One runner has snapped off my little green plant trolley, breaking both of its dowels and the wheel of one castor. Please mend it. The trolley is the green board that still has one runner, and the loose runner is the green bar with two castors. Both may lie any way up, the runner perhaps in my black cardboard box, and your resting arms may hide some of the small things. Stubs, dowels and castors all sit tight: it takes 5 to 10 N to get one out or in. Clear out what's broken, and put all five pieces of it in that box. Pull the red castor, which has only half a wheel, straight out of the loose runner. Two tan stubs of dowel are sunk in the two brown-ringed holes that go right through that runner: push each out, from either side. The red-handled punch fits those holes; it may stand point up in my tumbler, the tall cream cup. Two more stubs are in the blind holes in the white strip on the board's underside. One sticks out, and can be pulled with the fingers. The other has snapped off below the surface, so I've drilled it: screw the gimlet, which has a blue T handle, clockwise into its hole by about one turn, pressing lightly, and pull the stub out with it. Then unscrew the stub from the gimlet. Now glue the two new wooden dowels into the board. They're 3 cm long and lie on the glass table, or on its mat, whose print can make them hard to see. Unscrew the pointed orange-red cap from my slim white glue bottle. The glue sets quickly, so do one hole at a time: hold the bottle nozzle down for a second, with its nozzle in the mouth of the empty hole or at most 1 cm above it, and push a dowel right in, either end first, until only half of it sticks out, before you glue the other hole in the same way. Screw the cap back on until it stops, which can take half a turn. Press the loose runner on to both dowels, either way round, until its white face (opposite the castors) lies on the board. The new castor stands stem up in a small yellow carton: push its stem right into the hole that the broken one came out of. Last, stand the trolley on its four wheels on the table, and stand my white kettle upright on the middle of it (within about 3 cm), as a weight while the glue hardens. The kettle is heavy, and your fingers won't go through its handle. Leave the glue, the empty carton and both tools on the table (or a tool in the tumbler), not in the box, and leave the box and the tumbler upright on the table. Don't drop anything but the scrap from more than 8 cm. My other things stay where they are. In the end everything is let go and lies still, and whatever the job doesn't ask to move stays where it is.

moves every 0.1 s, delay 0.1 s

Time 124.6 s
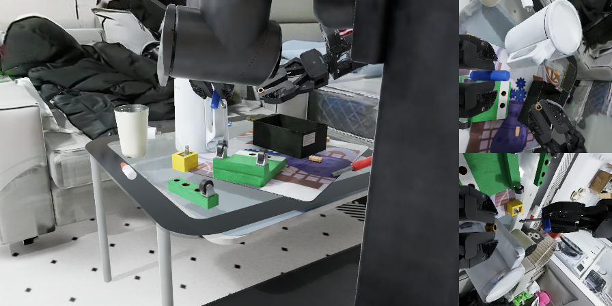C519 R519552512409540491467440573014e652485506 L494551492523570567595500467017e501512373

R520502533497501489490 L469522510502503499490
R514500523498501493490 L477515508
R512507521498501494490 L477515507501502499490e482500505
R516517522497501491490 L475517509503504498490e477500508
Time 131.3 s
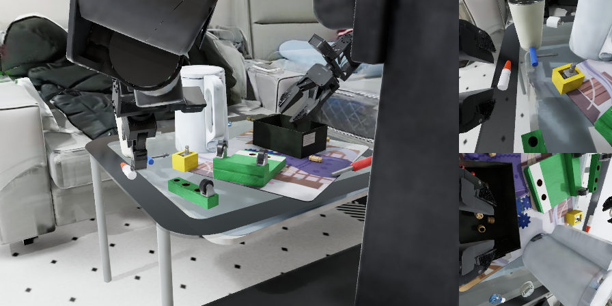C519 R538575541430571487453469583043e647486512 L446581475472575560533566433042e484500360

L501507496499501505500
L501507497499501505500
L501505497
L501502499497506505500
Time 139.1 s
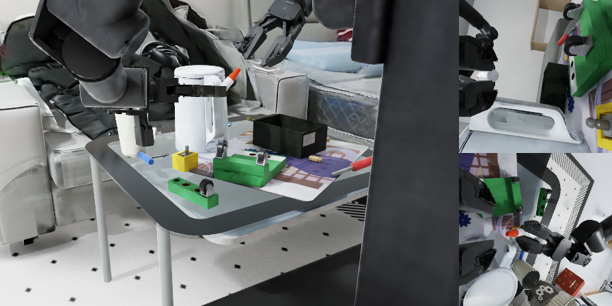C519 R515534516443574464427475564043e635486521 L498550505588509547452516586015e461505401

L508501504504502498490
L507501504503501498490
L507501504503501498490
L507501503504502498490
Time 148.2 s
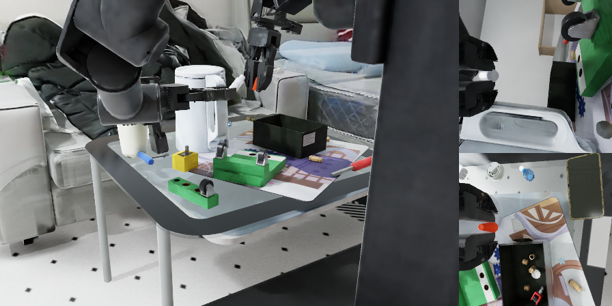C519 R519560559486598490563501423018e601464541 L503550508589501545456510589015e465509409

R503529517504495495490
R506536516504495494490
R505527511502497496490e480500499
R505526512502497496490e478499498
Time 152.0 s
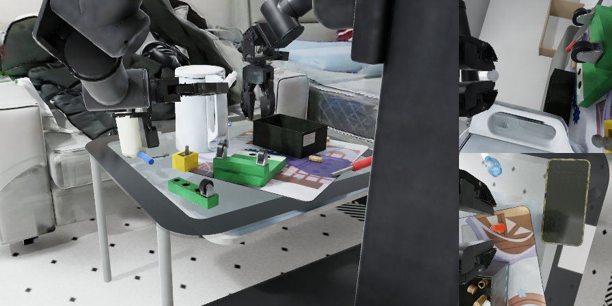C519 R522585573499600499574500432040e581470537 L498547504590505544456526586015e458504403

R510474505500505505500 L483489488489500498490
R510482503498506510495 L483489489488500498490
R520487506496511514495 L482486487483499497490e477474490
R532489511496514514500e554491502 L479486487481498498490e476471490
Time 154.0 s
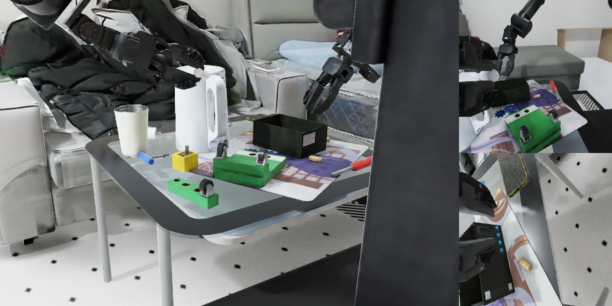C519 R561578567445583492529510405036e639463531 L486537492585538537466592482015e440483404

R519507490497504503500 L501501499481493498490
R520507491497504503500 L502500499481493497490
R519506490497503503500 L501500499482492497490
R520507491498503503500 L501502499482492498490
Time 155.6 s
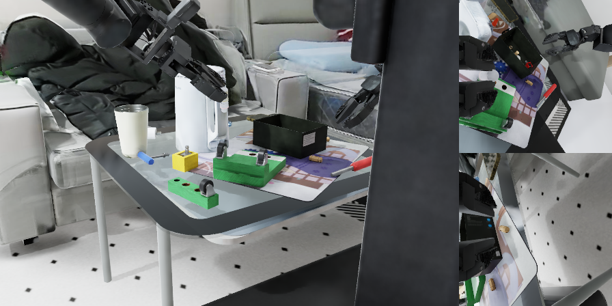C519 R581584555431571490516501401036e646468524 L500551498574562527509531405015e437477405

R506503499 L522522510490493499490
L523525511490493499490
L523525510490494499490
L515516506493496500490
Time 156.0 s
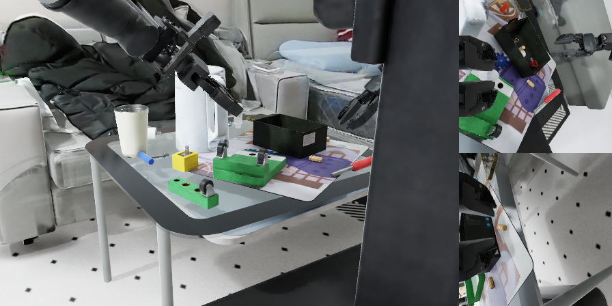C519 R583585554430571490515500401036e647469523 L509563503572565525520514403015e441483413

L511513506495496500490
L510513506495495500490e509512506
L512513505495496500490e509512506
L509510505496497499490
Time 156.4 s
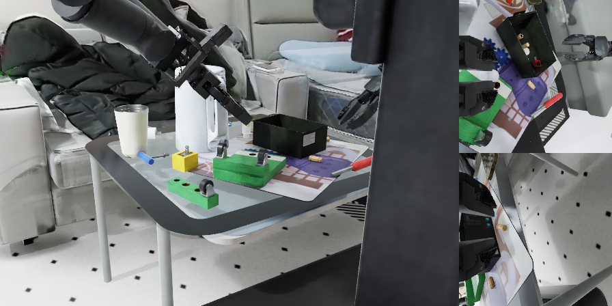C519 R583585554430571490515500401036e647469523 L513567505570567524525508403015e443487416

L506507505497498499490
L504506504498498500490
L505505503498498500490
L505505503498498500490
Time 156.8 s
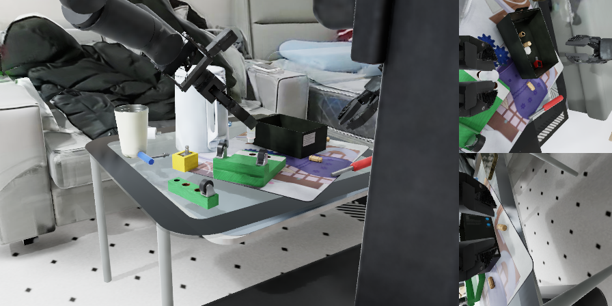C519 R583585554430571490515500401036e647469523 L516570507570568523528504404015e445489419

L504506503498498500490
L504506503498498500490
L503504501
hold
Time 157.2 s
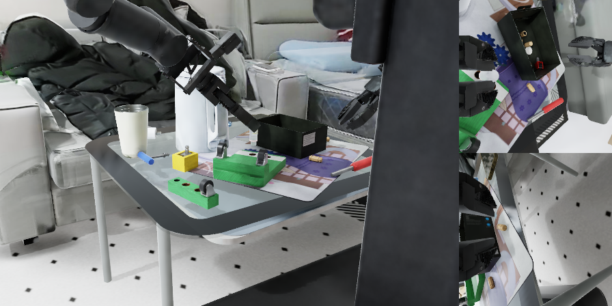C519 R583585554430571490515500401036e646469523 L517572508570568523530501405015e447491420

hold
hold
R492508498500503500500 L499504501
R485514497500506500500 L499508501
R483514494499505500500 L500508500
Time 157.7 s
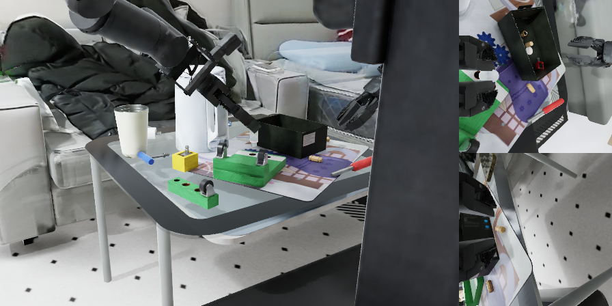C519 R581587555430571492512501401036e646470524 L517573508569568523530501405015e447491421

R488511495499504500500 L500508500
R491509497 L500507501
R492508497500502500500 L500507501
R494507499 L500505501
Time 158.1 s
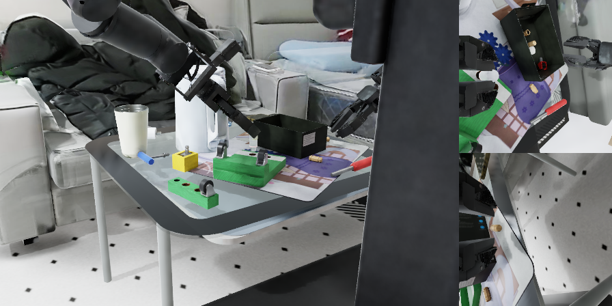C519 R576591553430571495507500400036e644472524 L517577508569568523530501405015e448492421

R496505499500502500500 L500504500
R496505500
R496506500
R495506500
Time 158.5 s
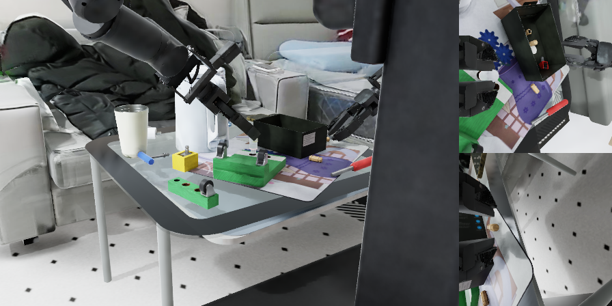C519 R574593552429571496505500400036e642474524 L517578508569568523530501405015e449493422

R496504501
R498501501
R500500502
hold
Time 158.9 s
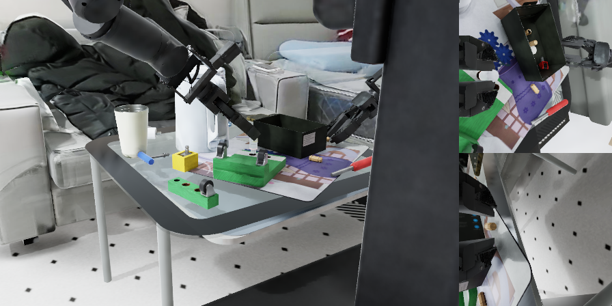C519 R572595552430571496505500400036e641475524 L517578508569568523530501405015e449493422

hold
hold
hold
R500500501500500500464
R500500501500500500464
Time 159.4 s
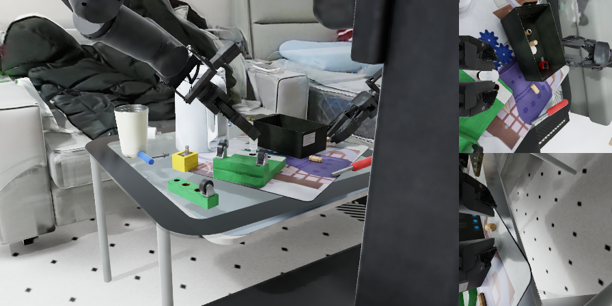C519 R573595553430571497505500400027e641475524 L517578508569568523530501405015e449493422

R500500500500500500473
R499500499500500500487
R499500499500500500487
R500500499500500500487
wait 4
R500490500 L496483498504500501490
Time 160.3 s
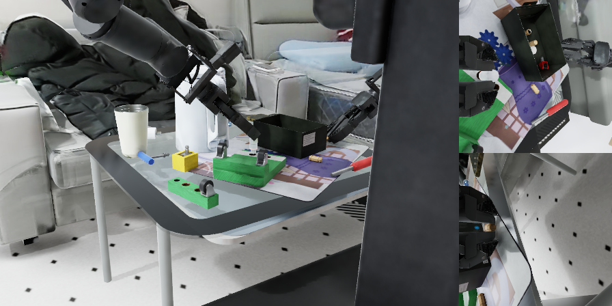C519 R572595552429571497505500400013e641475524 L517578508569568523530501405015e448492421

R500480500 L493467496509500502490
R499474502 L486470495514500504490
R498473500 L483481493518500504490
R498484500494505501490 L486490491514500503490
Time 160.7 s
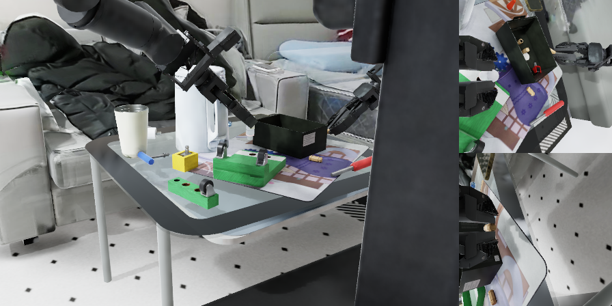C519 R573587553430571497504500400013e645469524 L514568507567566533530517406015e444488414

R498494500489510501490 L489495491510500503490
R498499499478521500490 L492494495509500503490
R499499499469530499490 L492496493508500503490
R498498498467532499490 L494497495506500502490
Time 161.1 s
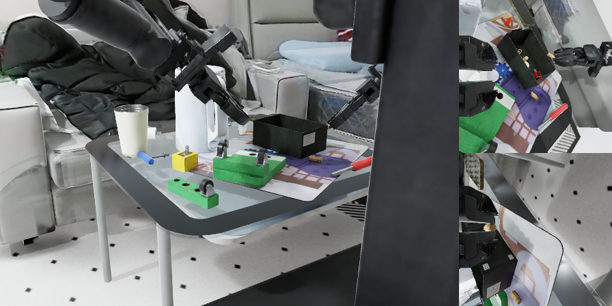C519 R573585553430571497480476405013e648466523 L510565505564563544529534410015e442485406

R497497499468532500490 L496498495504500501490
R498497500468532500490 L496498497504500501490
R498498501467532500490 L496498497504500501490
R499498503468532499490 L496498497503499501490
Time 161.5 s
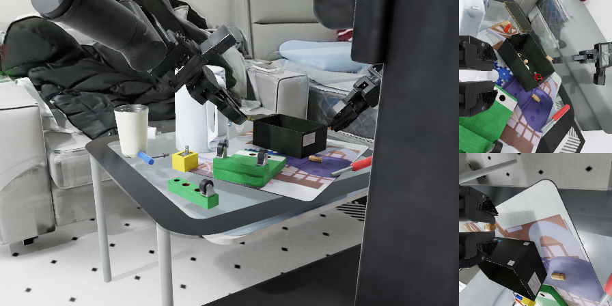C519 R573585552429571497441438448013e648465524 L509564504563561548528541413015e441484402

R499499503468532499490 L496498496503499501490
R500499502468532499490e498509499 L496498496503500501490
R501501503468532499490e499510497 L495499497503500501490
R501501502467533499490 L495498498504500502490
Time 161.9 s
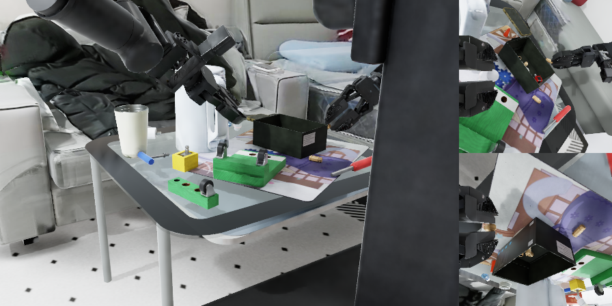C519 R572584552429571497430430514013e647466524 L508563503562559552528545415015e441483400

R501502501467533499490 L495499497504500502490
R498488497481520499490 L498499497
R493475492493508499490 L499500498
R486464491496505501490
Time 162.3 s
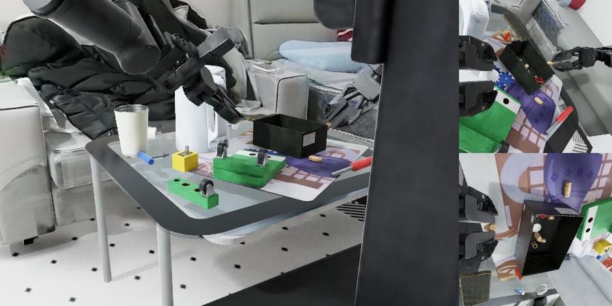C519 R572582552430572497443446562013e648466523 L507563502561558554527549417015e440482399

R487476494498502502490
R487480492498504501490
R484476490496507500490
R478468486494507501490
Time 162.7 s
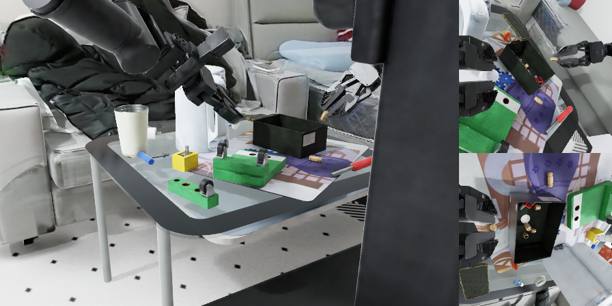C519 R568572548430571499447449568013e654459520 L507563502561558554527549417015e440482399

R484480491497504501490
R483485489496506501490
R478485485494510500490
R474482481493508501490
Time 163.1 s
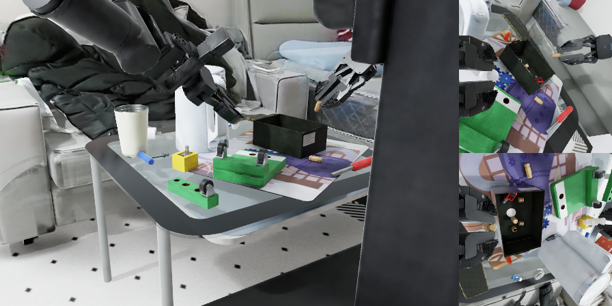C519 R561565544430572501455455577013e657455517 L506563502561558554527549417015e440482398

R472485480493509501490
R472490481492512501490
R475492481494509502490
R474495481494508501490
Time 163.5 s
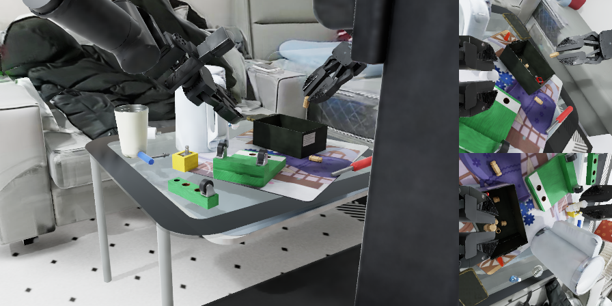C519 R551560536430571504468463587013e657455518 L506563502561558554527549417015e440482398

R472498480492511501490
R473496481494508502490
R475498482494508501490
R473500481492511501490
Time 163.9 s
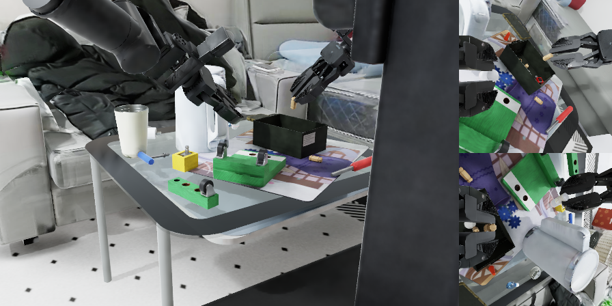C519 R541560528431572508483473595013e653460521 L506563502561558554527549417015e440482398

R475499481493508502490e489520504
R477502482494508502490e489523502
R474504481492512502490
R475502480493509502490
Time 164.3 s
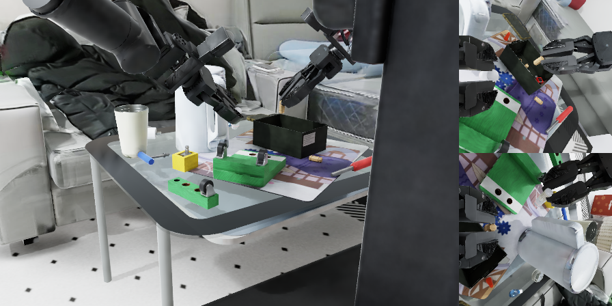C519 R532560521431571510496482598013e648467523 L506563502561558554527549417015e440482398

R477507483494508501490
R476513483493510501490
R477514483493510502490
R482521488495508501490
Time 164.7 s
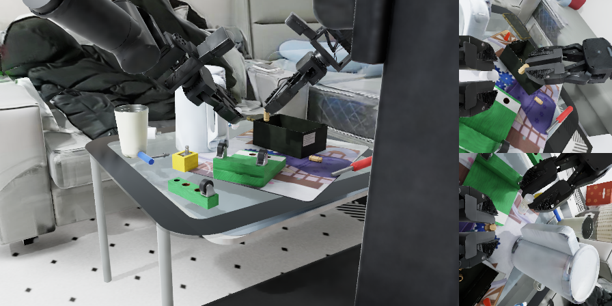C519 R522563513430571512510492599013e640477524 L506563502561558554527549417015e440482398

R486525490496507501490
R489525491496506501490e489525489
R493522492496504500490e492520489
R496512498498503500490
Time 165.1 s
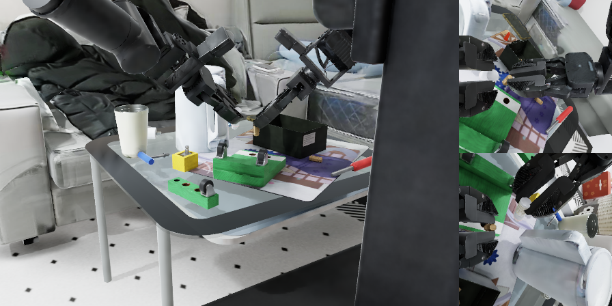C519 R517572509430570514518498598013e634487521 L506563502561558554527549417015e440482398

R498509501
R498511501
R499513500
R500511498
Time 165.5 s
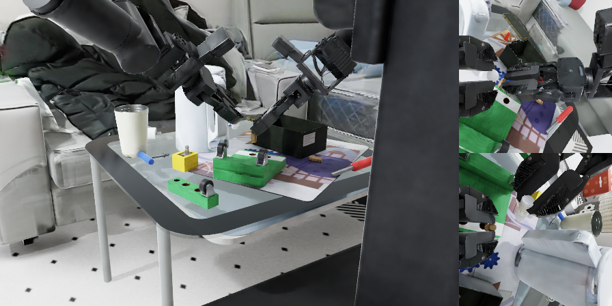C519 R515576509430570515520499598013e633490520 L506563502561558554527549417015e440482398

R500510499
R500509498
R500510499
R500510498499501500490
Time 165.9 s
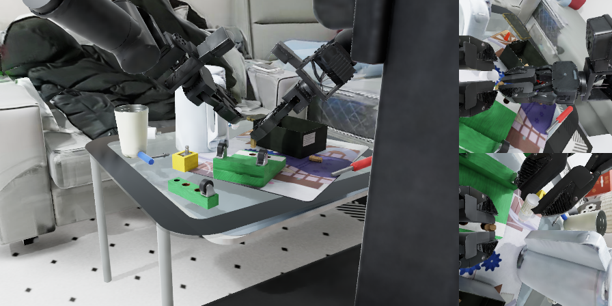C519 R515579508430570515520499598013e632491519 L506563502561558554527549417015e440482398

R500506499
R501503499
hold
hold
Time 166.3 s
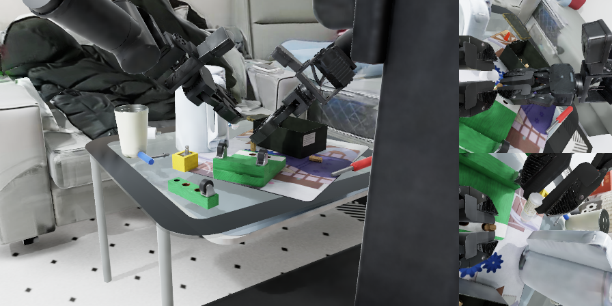C519 R515581508430570515521500598013e631492518 L506563502561558554527549417015e440482398

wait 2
R499503498
R499504497
R500505498
R500505500
R500505500
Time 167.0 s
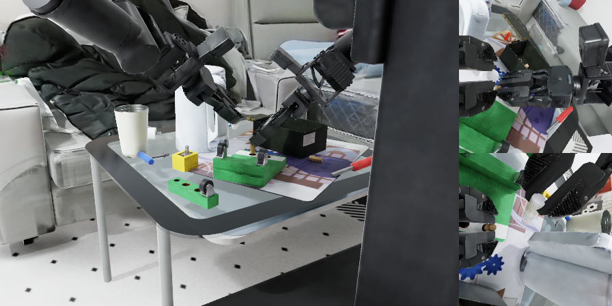C519 R515582508430570515521500598013e631493518 L506563502561558554527549417015e440482398

R500505500
R501505500
R501505500
R500505499
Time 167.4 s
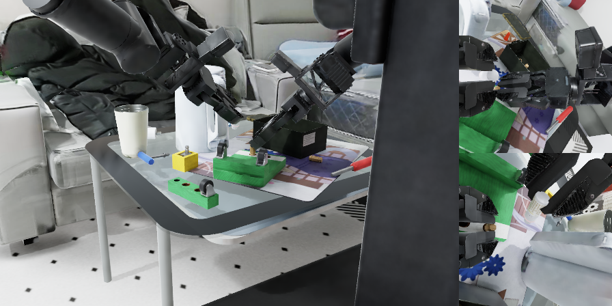C519 R515584508430570515521500598013e630494517 L506563502561558554527549417015e440482398

R500505500
R500503500
hold
hold
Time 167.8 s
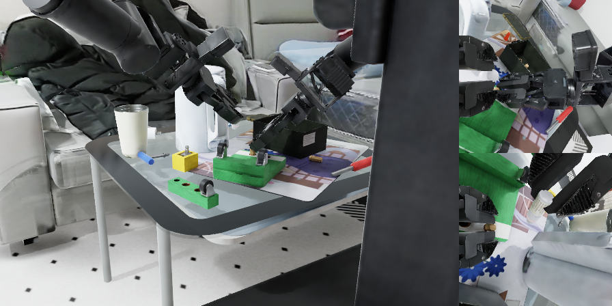C519 R515585508431570515521500598013e630495517 L506563502561558554527549417015e440482398

hold
R500502500
R500504500
R500506500
R501507499
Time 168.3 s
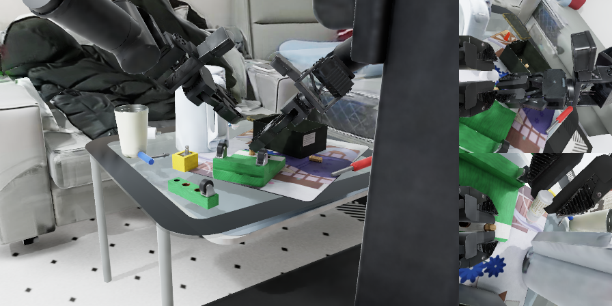C519 R514586508430570515521500598013e630495517 L506563502561558554527549417015e440482398

R503508499
R503507499
R502507499
R503509499
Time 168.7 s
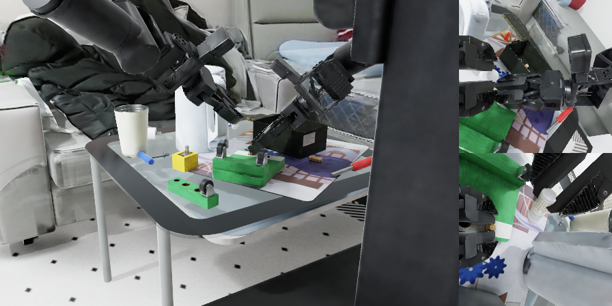C519 R514587508430569515521500598013e629496516 L506563502561558554527549417015e440482398

R504510499
R506512499
R500500500500500500490
R500500500
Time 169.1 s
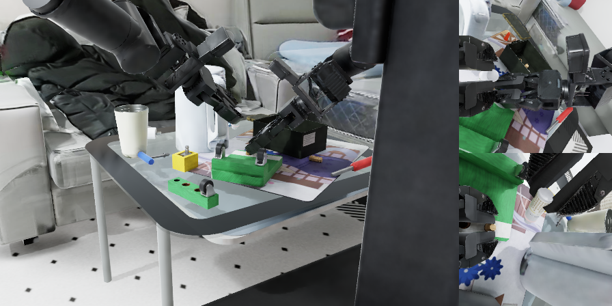C519 R512587508428568515521500598013e628496516 L506563502561558554527549417015e440482398

hold
hold
R501501500500500500516
R501501500500500500516
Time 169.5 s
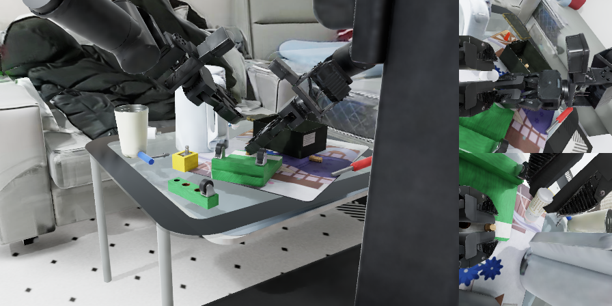C519 R512587508428568515521500598014e628496516 L506563502561558554527549417015e440482398

R501501500500500500514
R500500500500500500506
hold
hold
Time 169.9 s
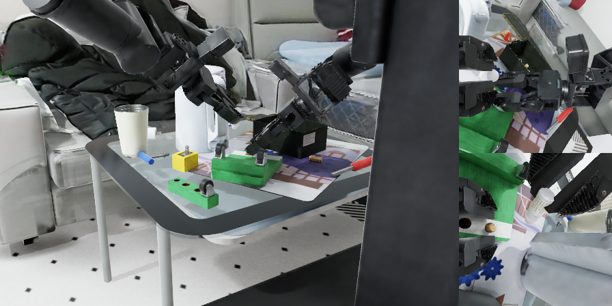C519 R513587508429568515521500598028e629496516 L506563502561558554527549417015e440482398

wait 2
R511490497 L493494492493500498490
R522481494 L487489484487500496490
R524480493 L484486488489500497490
R525485487499502500507 L495493494490500497490
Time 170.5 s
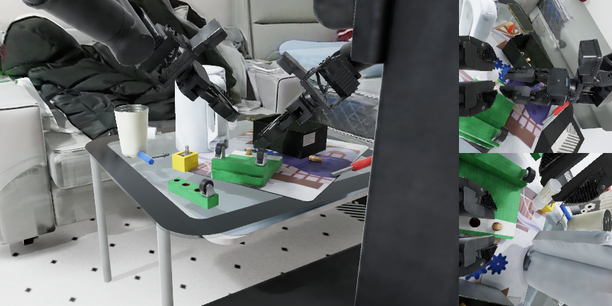C519 R518583507429568516521500598028e634493516 L504560497563562547528538412015e439479397

R529489484499503499507 L504498497489500497490
R532491480499503499506 L509500499488500496490
R518493487 L507498502493500498490
R519495486499502500500 L515506508495500499490
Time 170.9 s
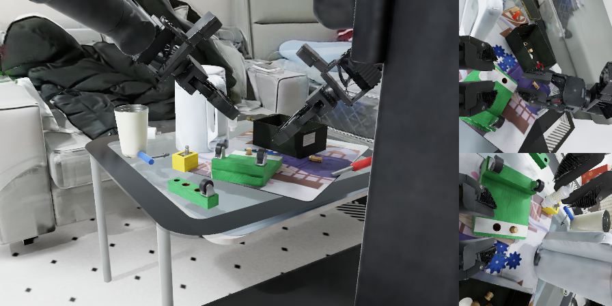C519 R529579502430569518525500597034e642487515 L504560495566566537530522407015e438479400

R526493486500504500500 L526513511492500498490
R534494481499504498500 L534516513491501496490
R521496485 L521510509494501498490
R521496489500503500500e515492490 L512506505497500499490
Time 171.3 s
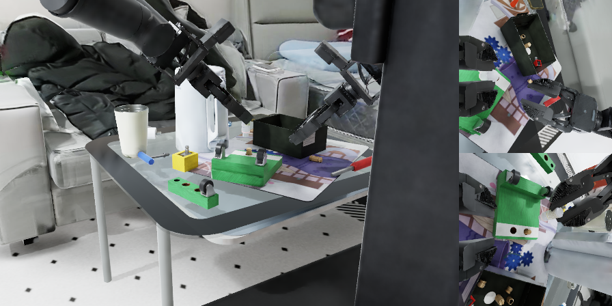C519 R539577497431570521529500596035e648483512 L513565499568567530530512405015e441484408

R529496490500505500500e518489488 L509506505498500499490e507510507
R538498487499506498500 L512507505497500499490
R522498492500503499500 L509504504
R522504499499504499500 L509503504498500499490
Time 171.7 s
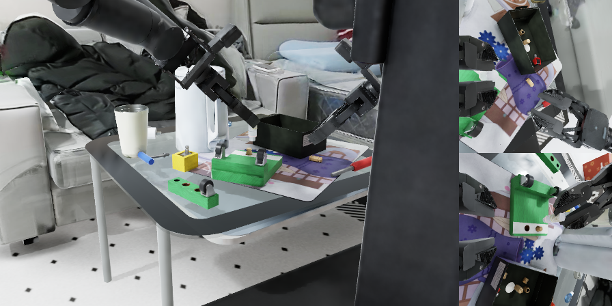C519 R550576493433570525535500594035e654479509 L516567501568568527531508405015e443488411

R528508509500507500500 L510505505
R535513510500507498500 L512505505498500499490
R523510505500504498500 L508504502
R515509509500503499500 L507504502498500500490
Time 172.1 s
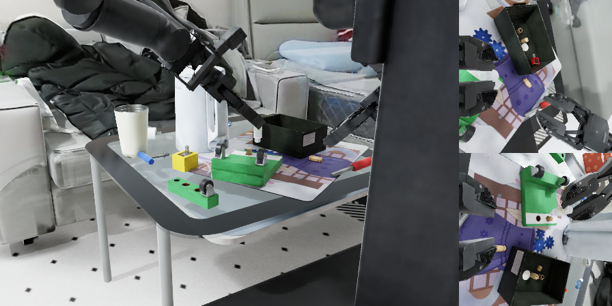C519 R560579495436571530542500591035e657476508 L520569503569568526531505405015e445490414

R512509512500504500500 L507504502
R513510513501504499500 L508503502499501499490
R510508511 L505503502
R507506509500502500500 L505502502499500499490
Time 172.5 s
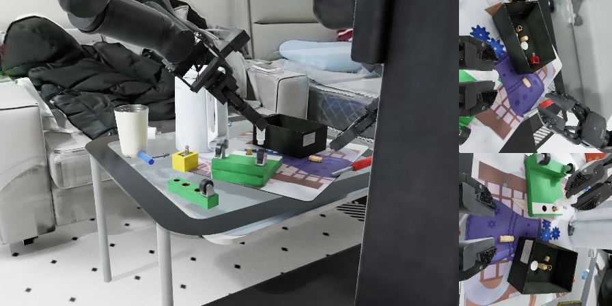C519 R564582499437571532546500589035e657476507 L521570504569568525531503405015e446491416

R505504508 L505501501
R505504507501502500500 L504501501499501500490
R505504508 L504502501
R505504506500502500500 L504501501499500500490
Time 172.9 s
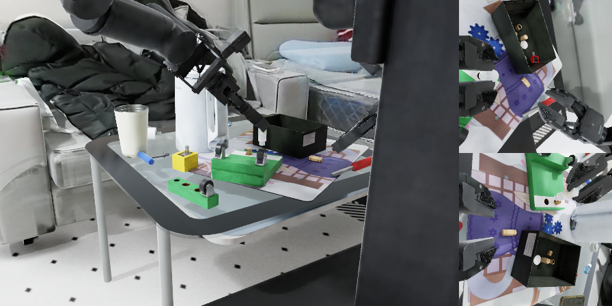C519 R566584502438571534548500588035e657476507 L522571504569568524531502405015e447491417

R504503506 L503501501
R502502504 L503500501
R501501503 L503500501
R500500502 L502500501
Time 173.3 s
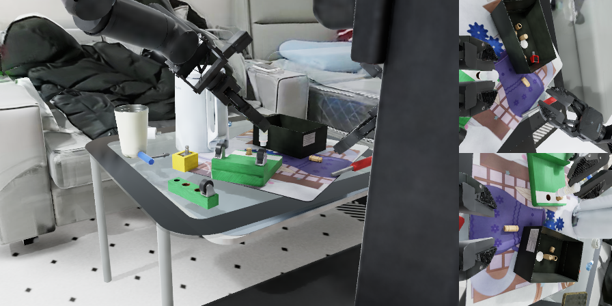C519 R567585503439571534549500587035e657476507 L523571504569569523531501405015e447492418

R500500502 L502500501
R500499502
hold
hold
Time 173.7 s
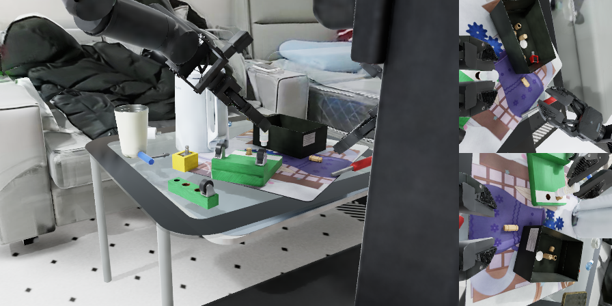C519 R567585503439571535549500587035e657476507 L523571504569569523531501405015e447492418

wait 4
R492508504 L501505500
R487514508 L501510500
R485514509 L501511499
R489512509501501500500 L501510500
R491510507 L501508500
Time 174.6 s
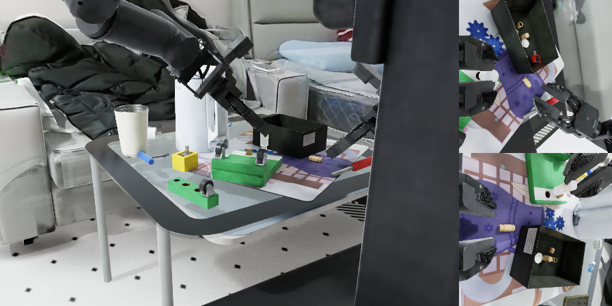C519 R563589506439571535550501587035e655480507 L523575505569568523531501405015e448493419

R492508506 L501508500
R493507505 L500507500
R494505504 L501505500
R495505504 L500503499
